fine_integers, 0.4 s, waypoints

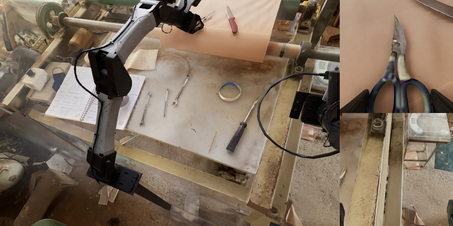R 328 -257 197, 73 0 -68, 1 -100 1, 98. L 620 179 195, 67 -35 -66, -46 -89 0, 58. Camera -51 -98 700, 42 36 -83, 37 -91 -21
32780,-25667,19654,28752,177,12506,9753,62007,17852,19526,26190,-6413,11905,5817

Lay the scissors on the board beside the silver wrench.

32775,-25666,19647,28754,174,12492,9820,61332,17407,23128,25953,-6020,12632,1763
